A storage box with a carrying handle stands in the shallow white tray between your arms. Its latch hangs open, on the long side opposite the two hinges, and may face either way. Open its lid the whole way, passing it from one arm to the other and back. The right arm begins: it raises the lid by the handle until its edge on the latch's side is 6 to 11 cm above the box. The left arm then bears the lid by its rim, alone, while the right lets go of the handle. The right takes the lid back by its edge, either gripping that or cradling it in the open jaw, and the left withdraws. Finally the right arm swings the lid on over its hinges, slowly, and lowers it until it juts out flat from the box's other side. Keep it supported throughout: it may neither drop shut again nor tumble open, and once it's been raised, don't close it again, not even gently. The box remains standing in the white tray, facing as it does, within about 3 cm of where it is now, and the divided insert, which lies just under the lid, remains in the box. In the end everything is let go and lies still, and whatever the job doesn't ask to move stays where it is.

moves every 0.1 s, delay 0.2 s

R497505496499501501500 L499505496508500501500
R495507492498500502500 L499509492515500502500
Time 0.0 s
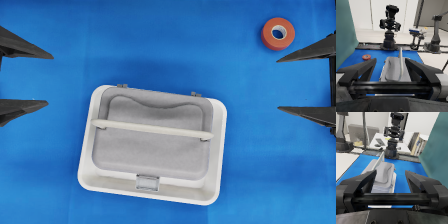C578 R540626287400510499498484599065 L455624287600503497498495400065

R495509491498502501500 L499508493510500502500
R494510490496503501500 L499507493508498501500
R493514489495504501500 L499510493512497502500
R492517488494504500500 L499513490515498503500
R492516489496504501500 L499516490516498504500
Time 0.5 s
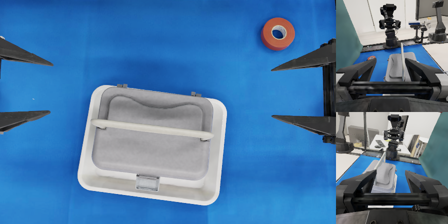C578 R538629284400507500499484599065 L455628284600505498497517402065

R492515490497503502500 L499515493517498503500
R492514489498502502500 L499515492518498503500
R492513488498502503500 L499514491519498503500
R492513487499502503500 L499514491520499503500
R492513487499502502500 L499513491520499502500
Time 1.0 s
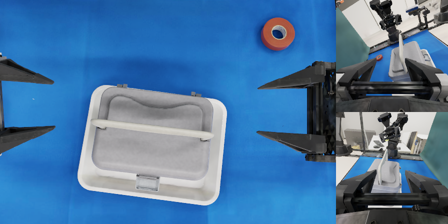C578 R534636279400506505504490599065 L454634279599510502497545411065

R492512487499502502500 L500513492519498502500
R494506490 L500508495513499501500
R493502491499500503500 L500506494511499501500
R492502492498501504500 L501506497511498501500
R492501490498501504500 L501507494512500501500
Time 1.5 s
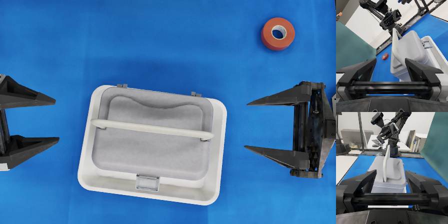C578 R531643274401505509508491599065 L454640275599513507496569428065

R495499491499500503500 L501502496507500500500
R495497493499500503500 L502501497506500500500
R494498495498500503500 L502501497507500500500
R492498494498500503500 L503501497508500500500
R492498493498500503500 L504500496508499500500
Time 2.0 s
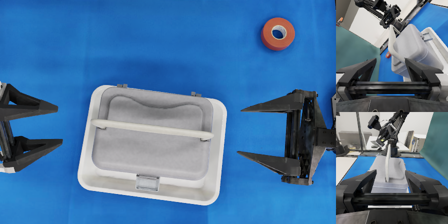C578 R529646272401503511511493599065 L454644273598515509493579439065

R492497494498500503500 L505499495506500500500
R495496494 L504496497
R497494495 L503494498
R499494496 L502494498
R499494496 L502493498
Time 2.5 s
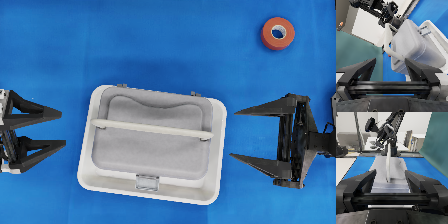C578 R527647271401502512512494599065 L455646272598516510492584447065

R499494496 L502494498
R499495496 L502494498
R499495497 L502494499
R499494497 L502493499
R499494497 L502493499
R499494497 L502494498
R499494497 L502493498
R499495497 L502493499
R499494497 L502493499
R486493497500499502494 L502493499
R473492495500499502494 L502493499
R465493498500499501488 L502493499
R463493501500500501488 L502493499
R462493502500500502488 L502493499
R462493502500500502488 L502493499
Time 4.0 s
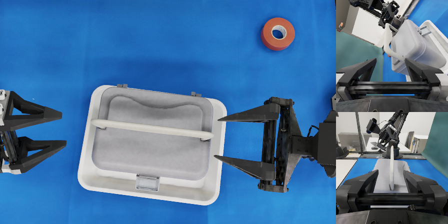C578 R517647270401503512511493599050 L455646272598516510491585447065

R475493501500499502488 L502493498
R488492501500499502488 L502493499
R496492500499499502488 L502492498
R498491499499499502488 L502493498
R498491500499500503488 L502493499
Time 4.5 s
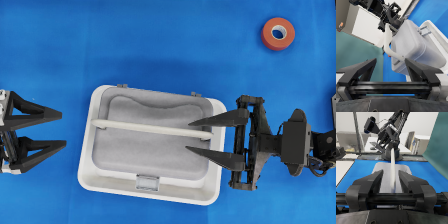C578 R508647271401503511511491599031 L455646272598516510491585447065

R498491501499500503488 L502492499
R498491501499500503489 L502493498
R498491500499500503491 L502493498
R499491499499499503494 L502493499
R499491499499499502494 L502493499
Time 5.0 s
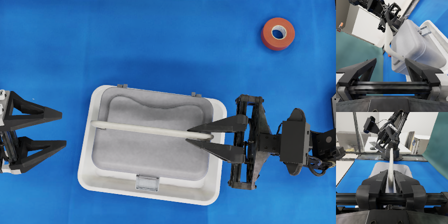C578 R507647271401503512511491599011 L455646272598516510491585447065

R499491499499499502495 L502493499
R499491499499500502495 L502493499
R499487502494500503504 L502493499
R499483506489500504500 L502493499
R501479513483499504500 L502493499
R502473516479499506500 L502493500
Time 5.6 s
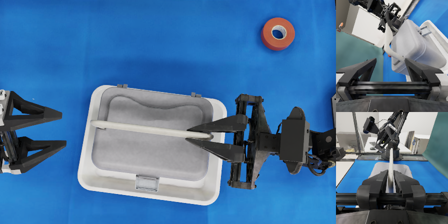C578 R507647271401503512512495599011 L455646272598516510491585447065

R503472520478500506500 L502493499
R504474521478500506500 L502493499
R504477520482500506500 L502493499
R504480516487500505500 L502493499
R503483512491500504500 L502493499
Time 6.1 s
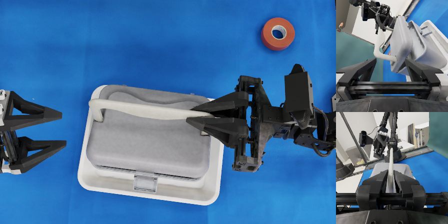C578 R508641280401503511512531594011 L455646272598516510491585447065

R503484510492500504500 L502492499
R503486508494500504500 L502493499
R503486508494499504500 L502493499
R503486508494499504500 L502493498
R503486508494500504500 L502493498
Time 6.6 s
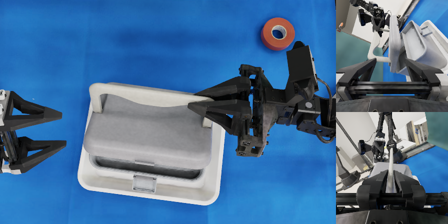C578 R508639284401503511511543590011 L455646272598516510491585447065

R503488506496500503500 L502493499
R502489503498500503500 L502493499
R502489502 L502493499
R502488501500500503500 L502493498
R502490501500500503500 L502493499
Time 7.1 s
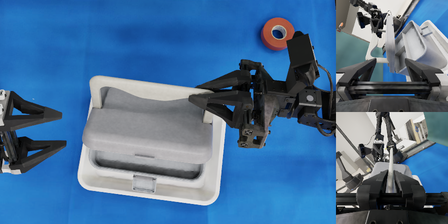C578 R508638286401503511511548587011 L455646272598516510491585447065

R502488501500500503500 L502493499
R502489501500500503500 L502493499
R502489502500500503500 L502493498
R501489502500500503500 L502493499
R502489501501499503500 L502493499
R502489501501500503500 L502493499
R502489501500500503500 L502493499
R502490501500500503500 L502493499
R502490501500500503500 L502493498
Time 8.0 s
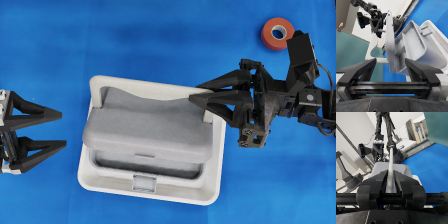C578 R508638286401503511512548587011 L455646272598516510491585447065

R502489500500500503500 L502494499
R502489500501500503500 L502493499
R502489501500500503500 L513493500498500498494
R501489501501500503500 L524492500498500498494
R501489501500500503500 L531493503497500498490
R502489500500499503500 L533495503497501498492
R502489500500499503500 L533496503497501498490
R502490500501500503500 L533495503497501498493
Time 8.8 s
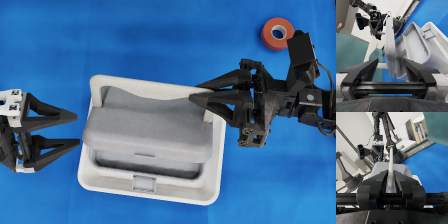C578 R508638286401503511512549587011 L462647273598516509491584447054

R502489500501500503500 L522494502498500498488
R501489501500500503500 L511493501498500498488
R502489501501500504500 L505492500498500498488
R501489501501500504500 L503491499498500497488
R502489500501499503500 L503491501498499497488
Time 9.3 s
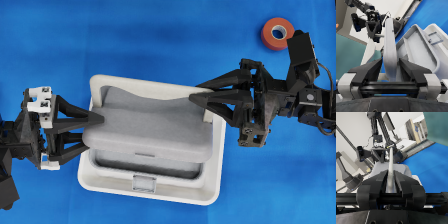C578 R508638286401503511512549586011 L471648273598517508490584446035

R501489501500500503500 L503492501498499498488
R501489501500500503500 L502493500497500498488
R501489500501500504500 L502492500497500498488
R501488502501500504500 L502493500498500498494
R501488502500500504500 L502493501498500498494
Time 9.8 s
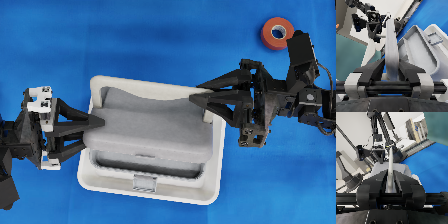C578 R508638286401504511511548587011 L471647273598517508490583446022

R501488501500500504523 L502494500498500498494
R501488501500500503523 L502494500499500498504
R501489501500500503514 L501493501
R501489500500500503500 L501493501
R501489500500500503500 L502493500
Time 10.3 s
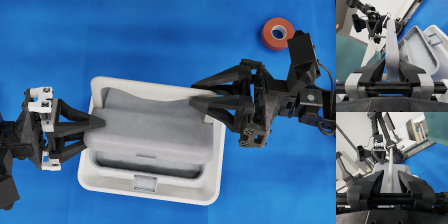C578 R508638286401503511511549587031 L472648273598516507490583446022

R500489501500500503500 L502492501
R501490500501500503500 L502492501
R510490498508500502533 L501492500
R520490496516500501533 L502492501
R525493492520499500520 L501493501
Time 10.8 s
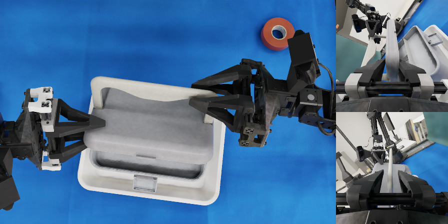C578 R509638286401503512512548587038 L472648273598516507490583446022

R525495490521499500500 L501494501
R522499488521499499500 L501493501
R521500487520499500500 L502492501
R518502486519500499500 L501493501
R515502485520500499500 L501493501
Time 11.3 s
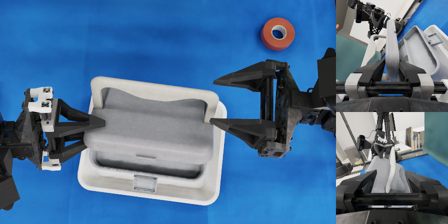C578 R518638283401502512512518598064 L472648273598516507490583446022

R512502484520499499500 L501493501
R510503486520500499500 L501493501
R508504485520500499500 L501492501
R506506484520500499500 L502492501
R504506485520499499500 L501493502
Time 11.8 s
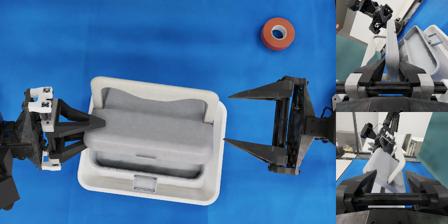C578 R523640276401502512512485598064 L472648273598516507490583446022

R503506487520499498500 L501492501
R501505488520500498500 L501492501
R499504488518500499500 L502492501498499498500
R498500490512500500500 L501493500
R497498491511499500500 L501493501
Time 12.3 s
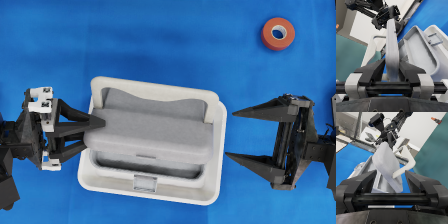C578 R525645271401502513510453588064 L472648273598516507490583446022

R496498492513499500500 L501493501
R496497492512499501500 L501492501
R495496493514500500500 L501493501
R494495493516499500500 L502492502
R494495495518499500500 L502492501
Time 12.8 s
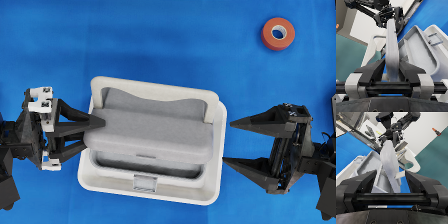C578 R524647268401503513508434575064 L472648273598517508490583446022

R495495496519499500500 L501492500
R496493498512500501500 L501492501
R497492498504500502500 L501493501
R498492499 L502492501
R498493499 L502493500
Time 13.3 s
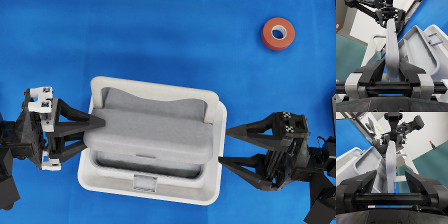C578 R522648267401502513506417556064 L472648273598517508490583446022

R498494499 L501492500
R498493500 L501493500
R499493500 L502492501
R499494499 L502493501
R498493499 L502492501
R498493499 L501492501
R498492500 L501492501
R499493500 L501493500
R499493499 L502493500
R498492499 L502492501
R499493499 L502492502
R499493499 L501492500
R486493501500499502494 L501492500
R472493503500499502494 L502492501498500498500
R464494506500500502488 L502492501
R462494505500500502488 L502492500
R475493501500499502488 L501492500498499498500
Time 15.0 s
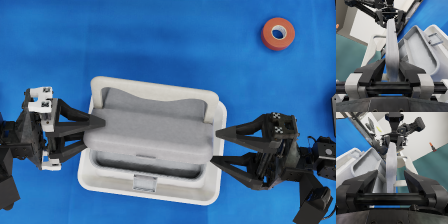C578 R517648267401502513505416554057 L472648273598517508490583446022

R488492501499499502488 L501492501
R496492500498499502488 L501492501
R497492498498499502488 L501493501
R498492500498500502488 L502492501498500498500
R498491499498500503488 L501492501
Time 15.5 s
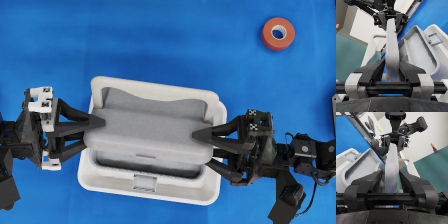C578 R509648268401503513504415552033 L472648273598517508490583446022

R499493500498500502488 L502491500497499498500
R499492499498500502488 L502492500497499498500
R499494499498499501489 L501492501497499498500
R499494498498499501494 L502491502497499497500
R499494499498499502494 L501492501497499498500
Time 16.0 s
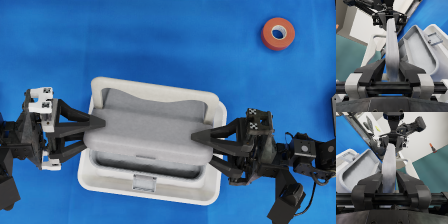C578 R509648268401501514506415553022 L472648273598517508490584446022

R499494499498499501494 L501492501497499498524
R499494499498500501504 L502491501497499497524
R499494499 L502492501498499497515
R499494498 L502491500498500497500
R500494499 L501491500498500498500
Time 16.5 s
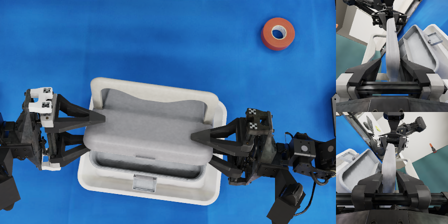C578 R509648268401501513506415552021 L472648273598517508490583446044

R500494499 L501492501498499498500
R500495498 L502491501498499497500
R500495498 L487488500498499497520
R500495498 L472487498498500497520
R500494498 L476488498498500497510
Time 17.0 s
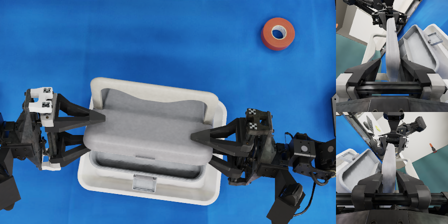C578 R509648268401502514506415552021 L471648274598517509490583446054

R500491502494499502500 L473490499498500498500
R500488504491499503500 L467490502
R501484508485499503500 L459489498
R502482511483499504500 L458491498497500499500
R502486507487499503500 L472494501497499499500
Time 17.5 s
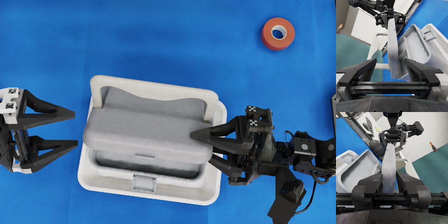C578 R509646270401501514507419559021 L457644272599515507491584446064

R503488509487499502500 L488497503497499500500
R503485513484500503500 L498499505
R504484516481500504500 L499499503
R504485516481499504500 L500498503
R504487516482499503500 L500497502
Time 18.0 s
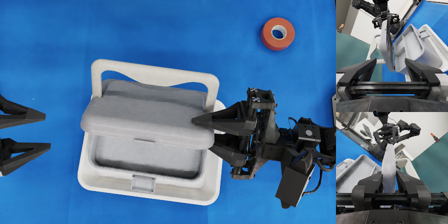C578 R509642274401501514509432573021 L450643271599516507491583445064

R504488517482499503500 L500497502
R504489518482499503500 L500499502
R505490518482499503500 L500498501
R505491518482499503500 L500498502
R505492518482499503500 L500498502
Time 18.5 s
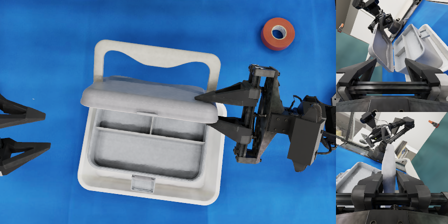C578 R510637282401501513512456589021 L450643271598516507491583445064

R504493518483499503500 L500498501
R504494517483499503500 L500498501
R505496517483499503508 L501498501
R505496517484499503500 L500498502
R504497517484499503500 L500498501
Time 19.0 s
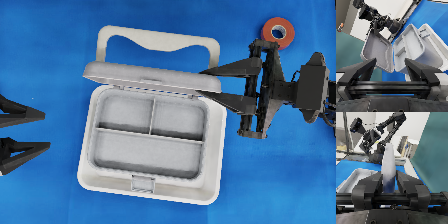C578 R511636291401501514513483598021 L450643271598516507491583445064

R505497517484499503500 L500498501
R505498516484499504514 L500498501
R504498515485499504506 L500498501
R504500517485500504500 L500498501
R504501518485500503500 L500498501
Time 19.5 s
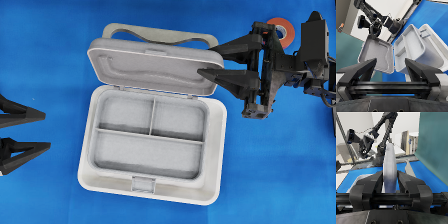C578 R512637299401501513513512598028 L450643271598516507491583445064

R504505518484500503500 L500498501
R504505517484500503500 L500498501
R504505517485499503500 L500498501
R504507516485499503500 L500498501
R504508515485500503506
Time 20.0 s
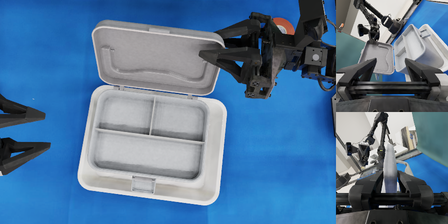C578 R513639307401501513513539591027 L450642271598516507491583445064

R503508513485500503506
R503507512484500503508
R503508512484500503505
R503508511484500503508
R503509511484501502506
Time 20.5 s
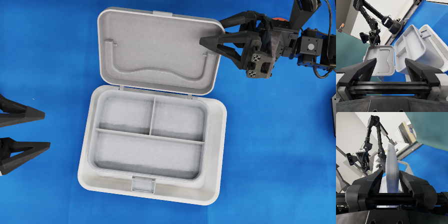C578 R514644314401501513511562578035 L450642271599515507491583444064

R502509510484502501509
R502509510484502500506
R501510509484503499509
R500509509484503499506
R499510509484503498508
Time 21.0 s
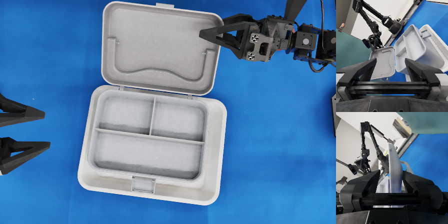C578 R514650319401505515513581557048 L450642271599515507491582444064

R498508510485503498506
R498509510485503498507
R497510509484503498505
R497510509484502498505
R497511507485502498500
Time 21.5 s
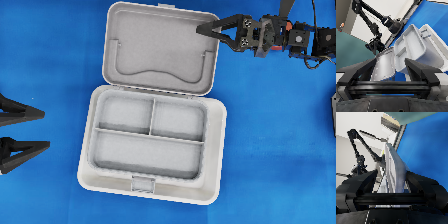C578 R514659322403516517521594528061 L450642272599515507491582444064

R497510506486501498500
R497510505487500499500
R497508505488500500500
R497506504489500501500
R498505504491500502500
